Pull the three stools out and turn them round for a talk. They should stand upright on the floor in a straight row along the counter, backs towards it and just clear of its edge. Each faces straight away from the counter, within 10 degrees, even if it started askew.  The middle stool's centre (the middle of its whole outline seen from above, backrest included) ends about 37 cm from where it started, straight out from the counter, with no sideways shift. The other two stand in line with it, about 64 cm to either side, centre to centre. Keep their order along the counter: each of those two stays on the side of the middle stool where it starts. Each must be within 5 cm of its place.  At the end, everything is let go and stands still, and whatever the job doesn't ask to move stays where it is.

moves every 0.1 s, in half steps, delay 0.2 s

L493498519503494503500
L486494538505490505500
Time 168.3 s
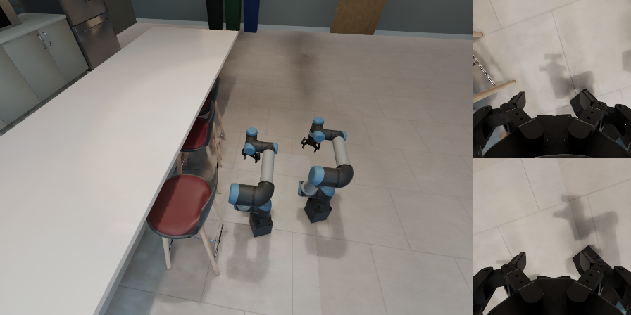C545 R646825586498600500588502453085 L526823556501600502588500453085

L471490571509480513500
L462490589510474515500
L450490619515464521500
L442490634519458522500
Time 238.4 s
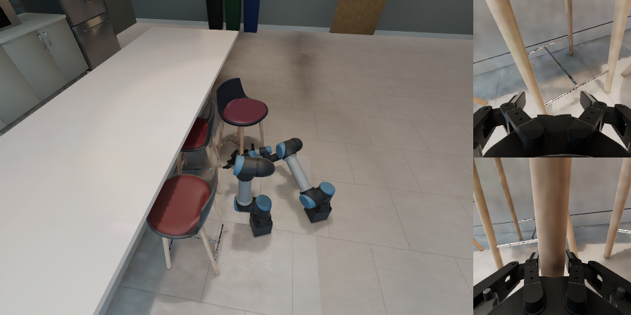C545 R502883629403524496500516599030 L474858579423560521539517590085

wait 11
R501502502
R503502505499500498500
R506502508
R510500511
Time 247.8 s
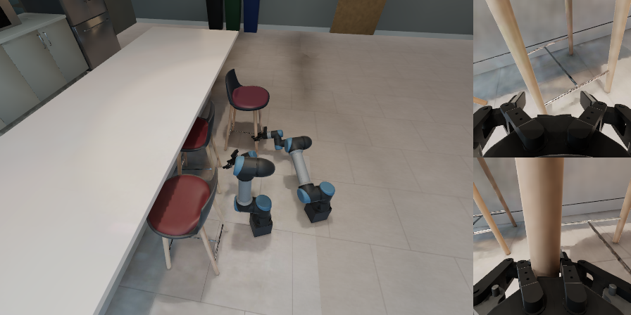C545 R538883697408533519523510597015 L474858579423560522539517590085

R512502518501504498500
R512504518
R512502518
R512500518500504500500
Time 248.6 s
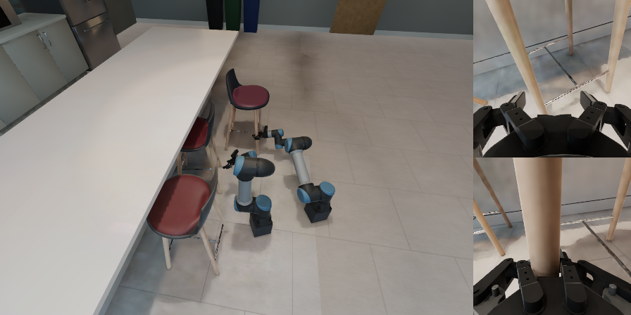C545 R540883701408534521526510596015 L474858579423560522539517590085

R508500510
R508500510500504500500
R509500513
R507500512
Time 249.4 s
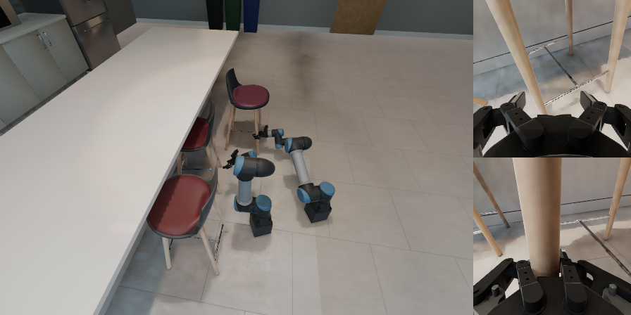C545 R541883703409534523527510596015 L474858579423560522539517590085

R510502511501504498500
R508502510
R507500512
R508500510
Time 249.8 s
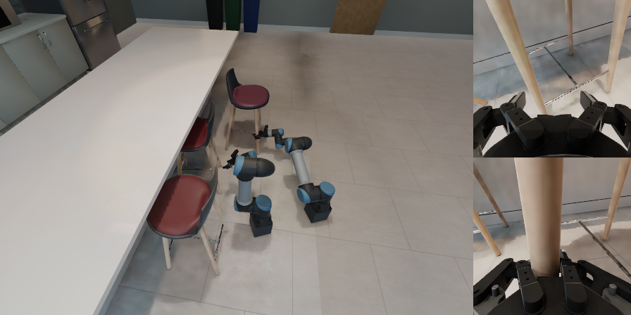C545 R542883704409534523528509596015 L474858579423560522539517590085

R508500510
R506500508
R506500508
R507500506
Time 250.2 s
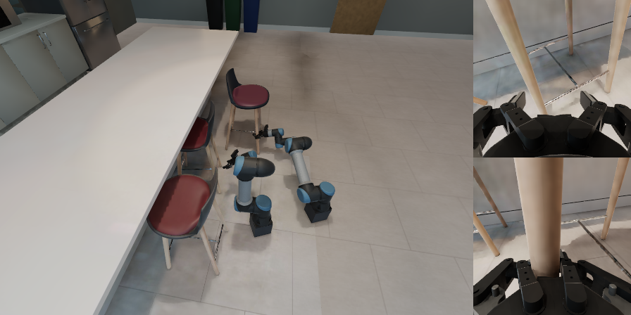C545 R542882705409535524529509595015 L474858579423560522539517590085

R507500506
R500500500
hold
hold
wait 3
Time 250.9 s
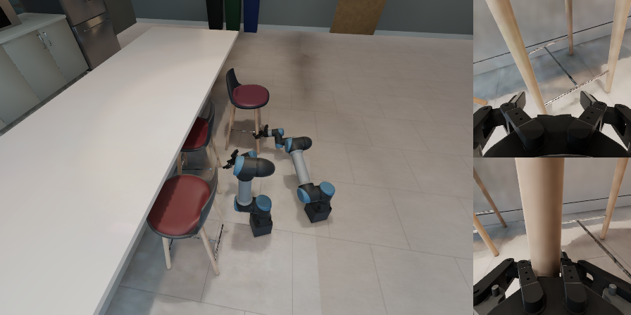C545 R542883705409535524529509595014 L474858579423560522539517590085

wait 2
R500498500500498500540
R500498500500498500540
R500498500500500500538
R500498500500500500525
R500498500500500500513
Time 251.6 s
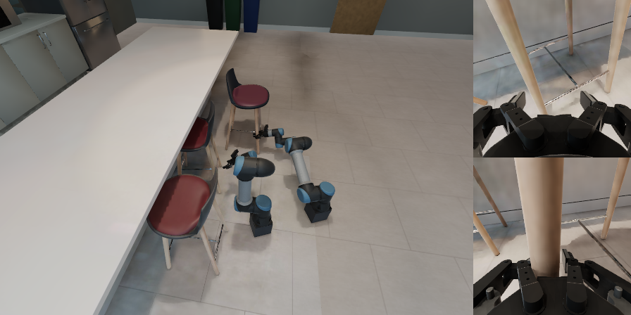C545 R542883705409535524528509595036 L474858579423560522539517590085

hold
hold
hold
hold
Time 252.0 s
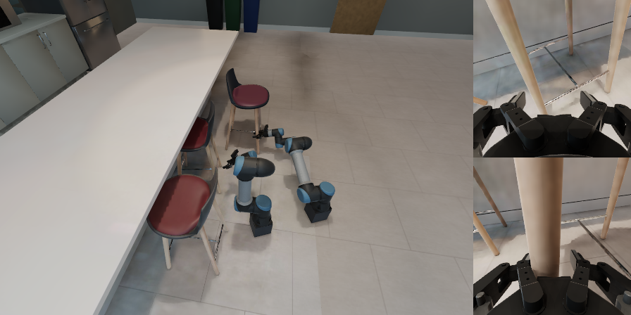C545 R542883705409535524529509595054 L474858579423560522539517590085

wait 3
R513494497500500500530 L495502503500494500500
R524488494500500500530 L492504506501488498500
R547480487500500500528 L483508508499478498500
R560476485500500500515 L479510509499472498500
R580468478 L473510509498462499500
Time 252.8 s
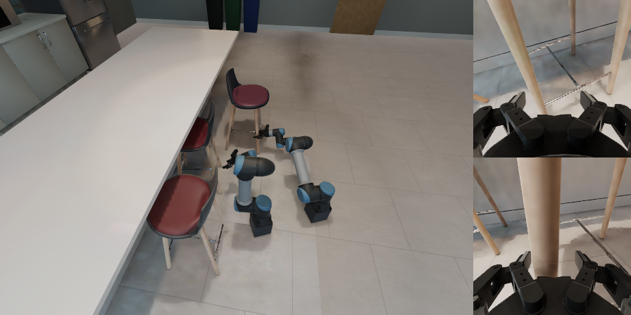C545 R545881705409535524529509595075 L473858579422561518534517592085

R591464476 L471508509500456500500
R587466477 L468506504499452502500
R574470480 L468506502499452504500
R552480485 L471504499498454508500
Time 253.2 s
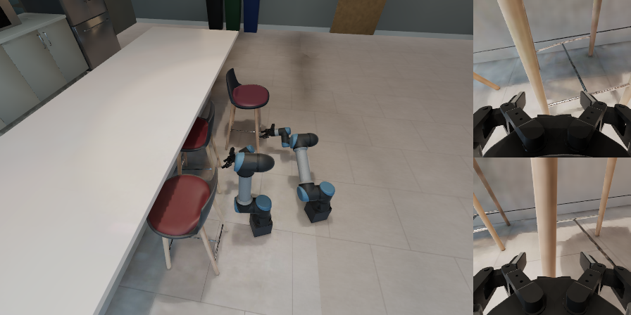C545 R559876701410535524529509595084 L468860581421561498511518598085

R538484487 L475504500498456508500
R518494494 L482502499495458511500
R507496496 L485500500494458513500
L488498499493460519500
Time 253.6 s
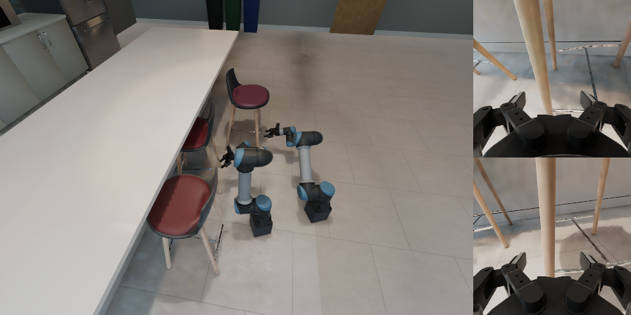C545 R569872698410535524529509595084 L462860580423557471478519596085

L488500499492462521500
L488502499491464525500
L488502499488466528500
L490502497489472526500
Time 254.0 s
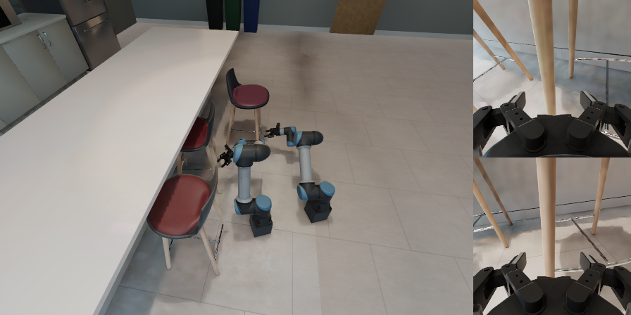C545 R569872698410535524529509595084 L460859580425547452456519588085

L490504497488476524500
L493504496492484516500
L494504498492488514500
L498504499496496507500
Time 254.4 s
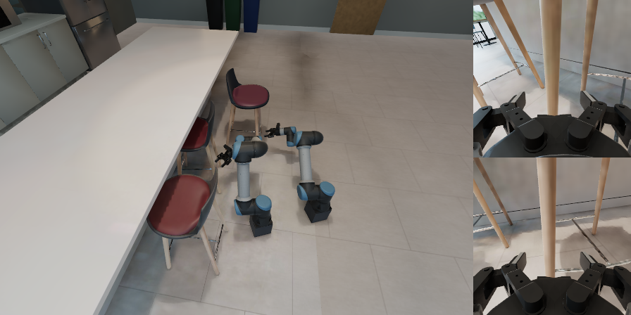C545 R569872698409535524529509595084 L458859580429531437439517577085

L500504500
hold
hold
hold
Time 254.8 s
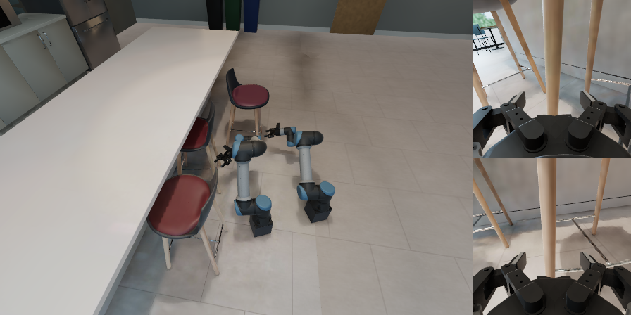C545 R569872698409535524529509595084 L458859579430526434435515575085

L489506489
L475510477
L456516462
L448518453
L447518451501498498500
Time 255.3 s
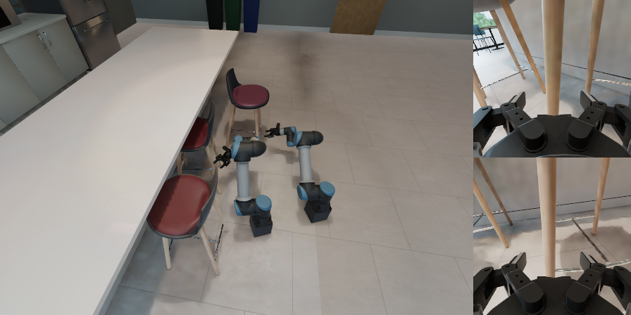C545 R569872698409535524529509595084 L455861577430526434435516575085

L452516454
L462512463502500499485
L468510471502500501485
L480504482500500500471
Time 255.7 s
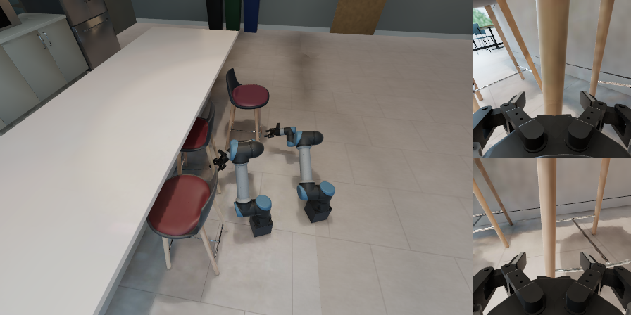C545 R569872698409535524529509595084 L446864568430527433435516574084

L487504488500500500485
L495502495500500500460
L497500497500500500460
L498498499500500500462
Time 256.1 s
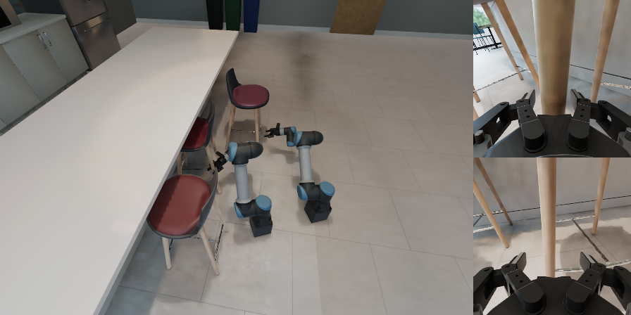C545 R569872698409535524529509595084 L443865565430527434435516574054

L499500498500500500476
L499500498500500500490
hold
hold
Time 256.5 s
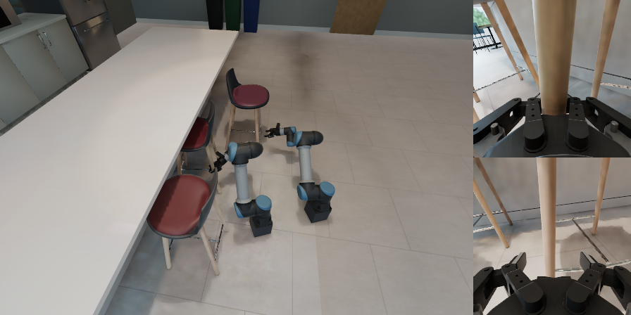C545 R569872698409535524529509595084 L442865565430527434435516574015

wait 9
L504500501
L506500502499500502500
L510500503
L514500504
L517500507
L521500508
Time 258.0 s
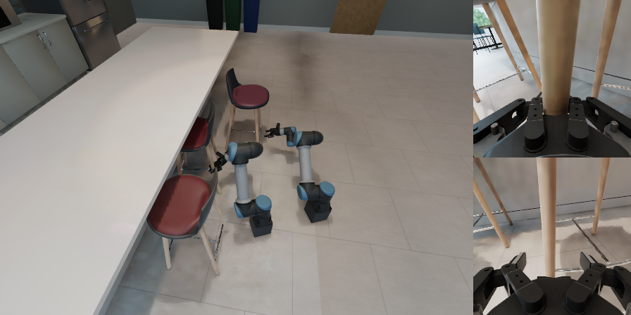C545 R569872698409535524529509595084 L443865565430526433435515574015

L525500509502500499500
L529500510
L530500512
L534500513
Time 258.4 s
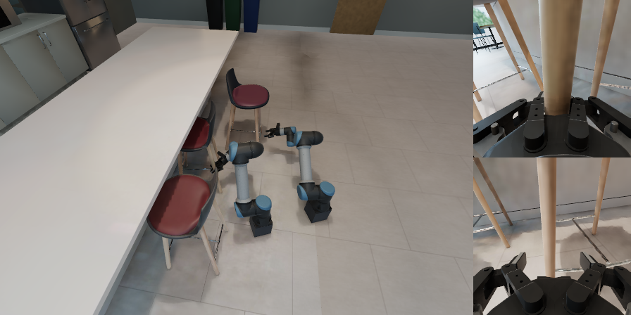C545 R569872698409535524529509595084 L446865565430527433435515574015

L535498515
L500500500
L500500500
L484502492
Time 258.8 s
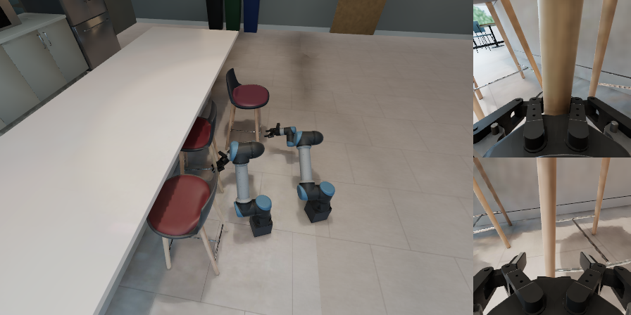C545 R569872698409535524529509595084 L448865566430527433435515574015

L493502496
L494502498
hold
hold
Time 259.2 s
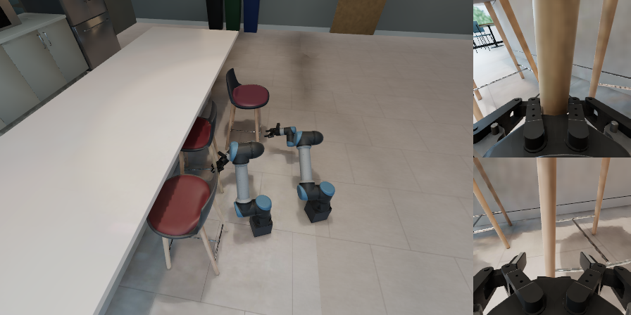C545 R569872698409535524529509595084 L446865565430527434435515574015

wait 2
L504500501
L506500502
L509498504
L511496505
L514496508
L516496508
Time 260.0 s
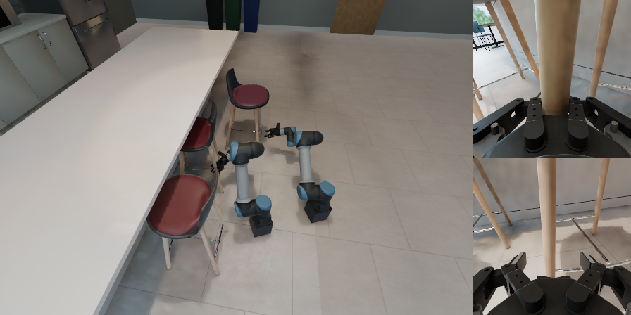C545 R569872698409535524529509595084 L447865565430527434435515574015

L522496512
L524496512
L526496513
L526496513501502498500
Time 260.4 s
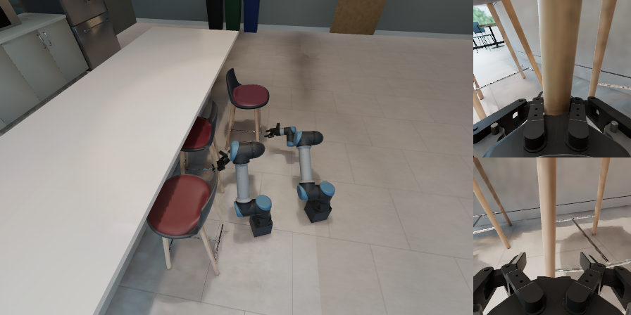C545 R569872698409535524529509595084 L450864566430527433435515574015

L525496515
L525496515
L525496517502502501500
L525498517
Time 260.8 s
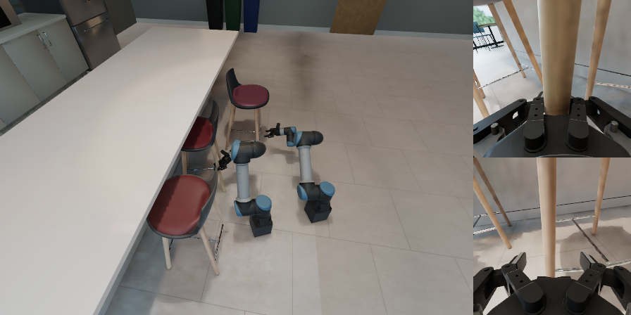C545 R569872698409535524529509595084 L453864568430528434435516575015

L524498519502502499500
L523498516
L522496518502504499500
L522496518
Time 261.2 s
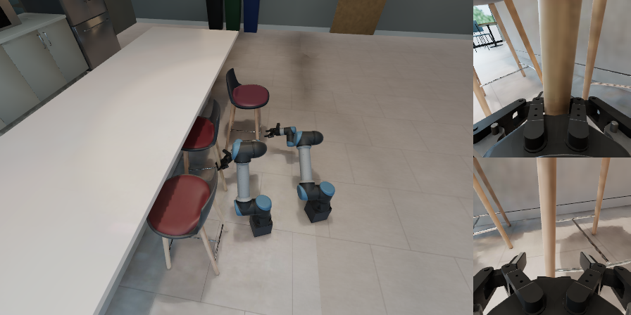C545 R569872698409535524529509595084 L457863571430528435436515575015

L522496520
L522496520
L521498522502504499500
L521498522
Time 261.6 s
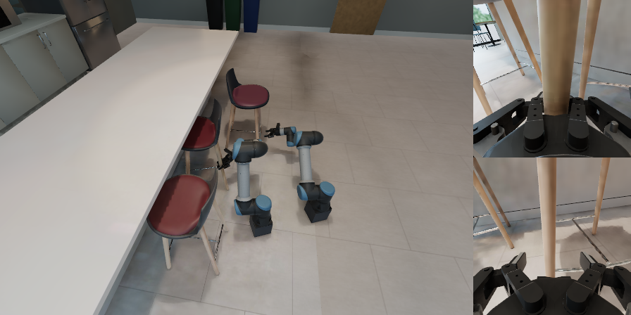C545 R569872698409535524529509595084 L460863573429529436437515576015

L521498524
L522496526502504501500
L523498529
L523500529502506501500
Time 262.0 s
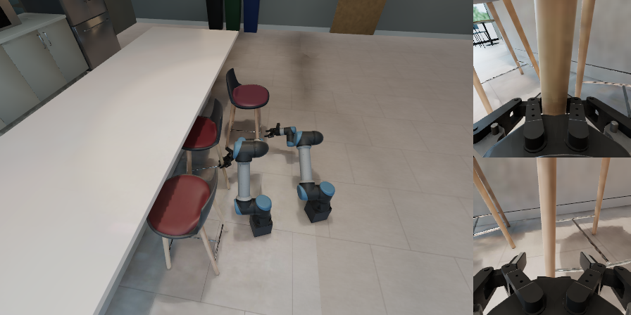C545 R569872698409535524529509595084 L462862577428530437438514577015

L523498531
L522498533502506499500
L522500535
L520500534502506499500
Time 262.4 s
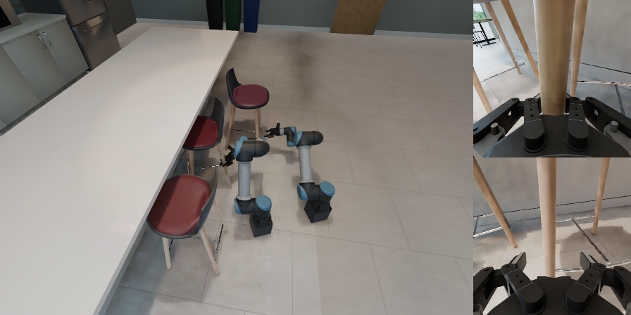C545 R569872698409535524529509595084 L466862581427531439440513579015

L514498524
L514500526
L515500529502504501500
L515498529
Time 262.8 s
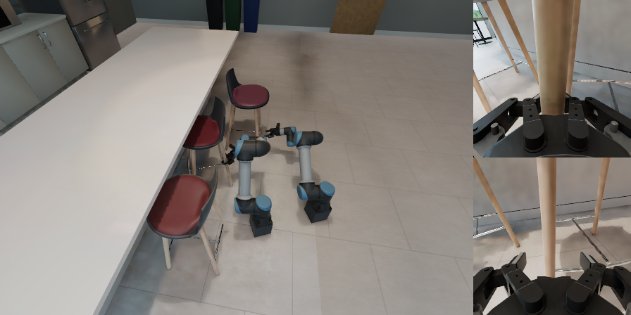C545 R569872698409535524529509595084 L468861585425532441442513580015

L514498526502506499500
L515500531
L513502528
L513500530502504501500
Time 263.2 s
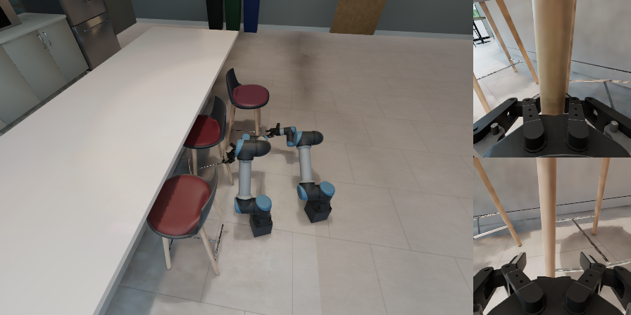C545 R569872698409535524529509595084 L470861589425532443444513582015

L512500532
L513500530502506501500
L512502532
L512502532502506499500
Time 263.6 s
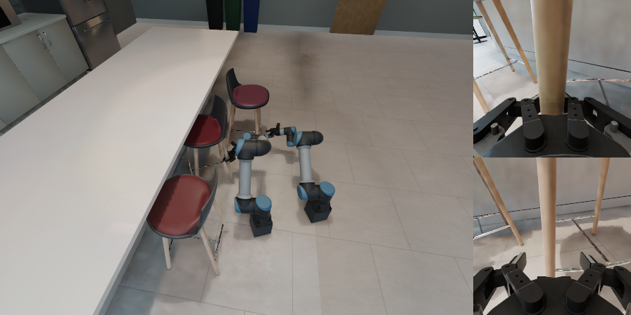C545 R569872698409535524529509595084 L471860594424533444445512583015

L510500532
L511498530502504501500
L510498534502504501500
L510500534
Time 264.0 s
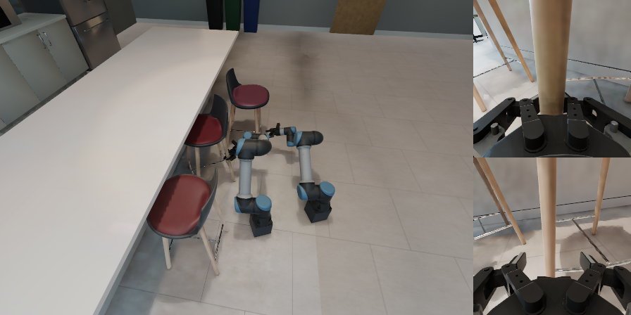C545 R569872698409535524529509595084 L473860598423534446447512584015

L509500529502506499500
L507500527
L507498529
L506498524
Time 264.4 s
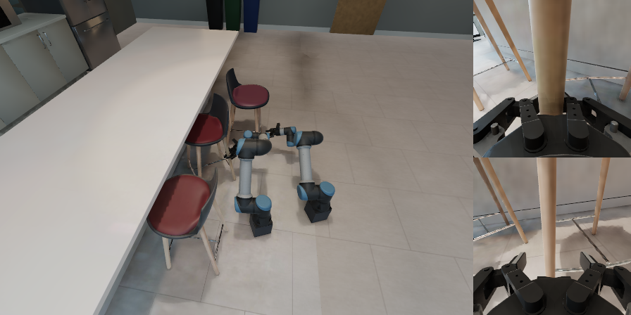C545 R569872698409535524529509595084 L474860603422534448449511585015

L507498522502504501500
L507500520
L507502522
L505500520
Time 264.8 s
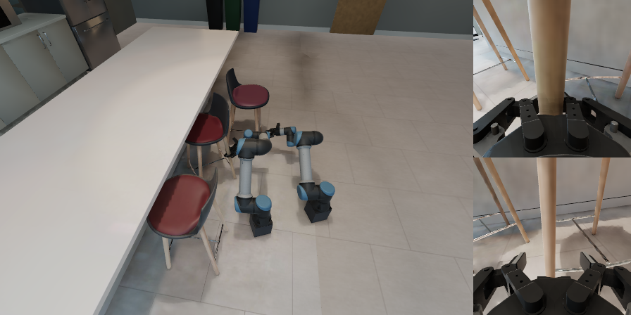C545 R569872698409535524529509595084 L474859606421535449450511586015

L506500518
L506500516502504501500
L505502512
L505500512
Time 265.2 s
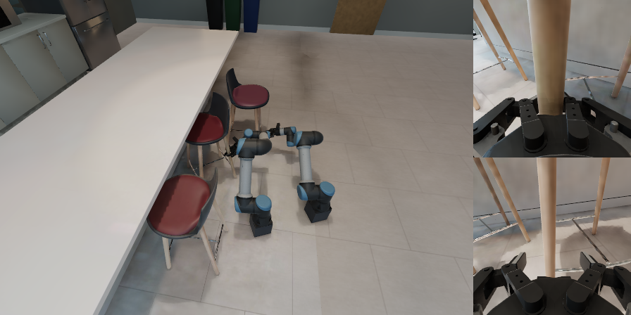C545 R569872698409535524529509595084 L474859608421535450450510586015

L505498514
L505498514
L505500514
L503498511
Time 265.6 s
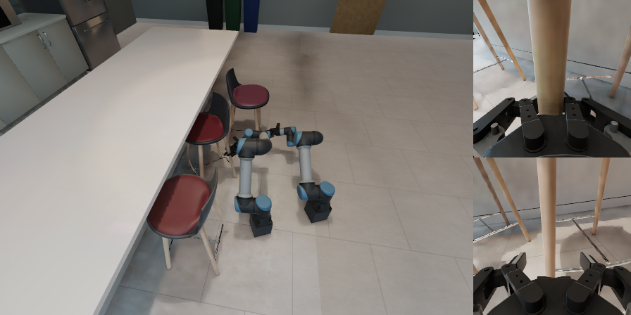C545 R569872698409535524529509595084 L474859610420535451451510587015

L503498511
L503500511
L503502511
L504500509
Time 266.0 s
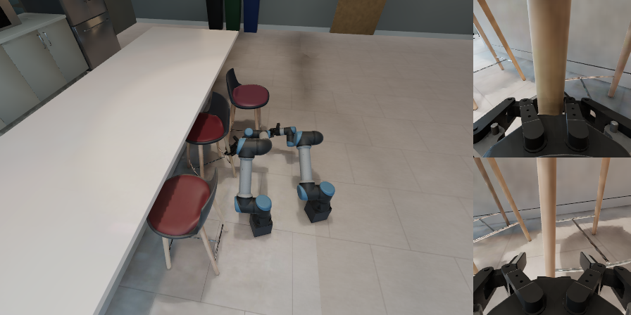C545 R569872698409535524529509595084 L474858611420535451451510587015

L504498509500504500500
L504498509
L503498511
L503496511
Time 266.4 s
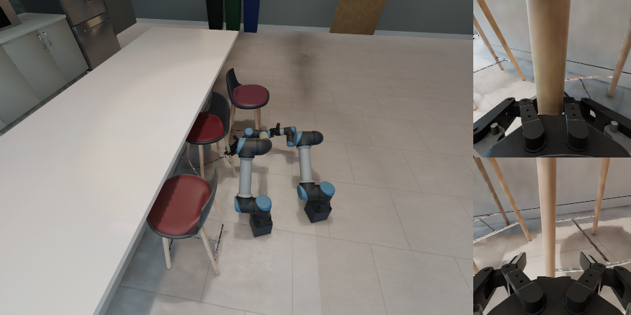C545 R569872698409535524529509595084 L474858612420535452452510587015

L503496511
L503498511
L504500509
L504500507
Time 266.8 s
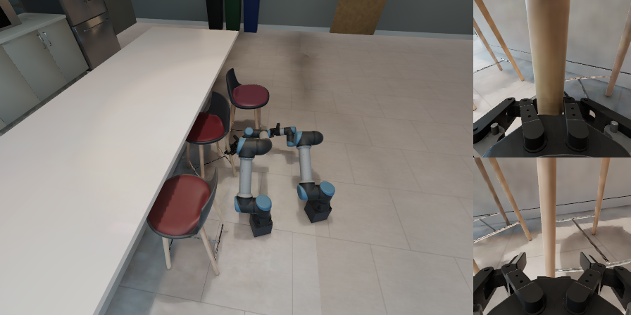C545 R569872698409535524529509595084 L474857613420535452452510587015

L503500505
L503500505
L503500505
L500500500
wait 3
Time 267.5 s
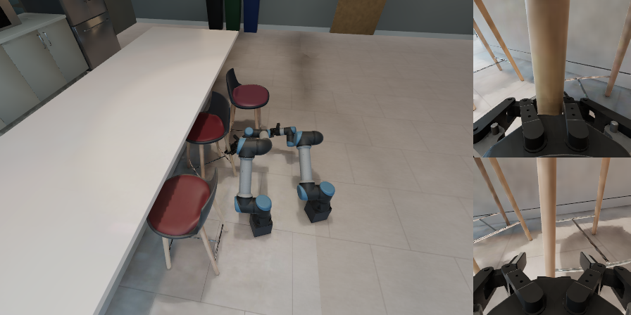C545 R569872698409535524529509595084 L474857613420535452452510587015

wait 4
L501500504
L500498506
L501498511
L501500513
L500502515502502501500
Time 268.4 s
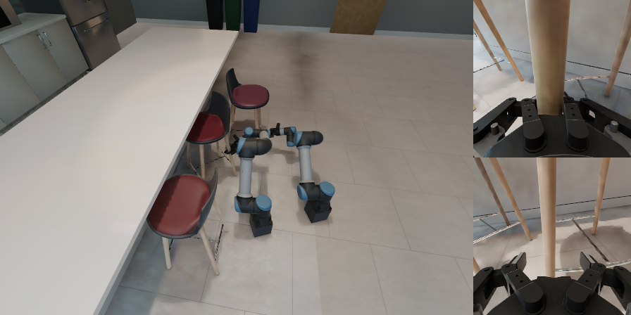C545 R569872698409535524529509595084 L474857614419535452452509587015

L500502516
L499500520
L500500523501502498500
L499500527501504498500
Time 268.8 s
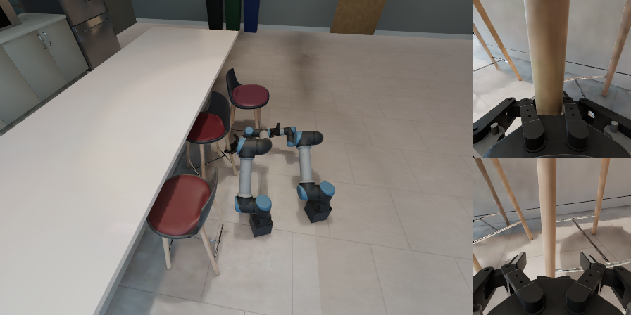C545 R569872698409535524529509595084 L474857616419536453453508588015

L499502529502504501500
L497502534
L499502535502504501500
L500500525
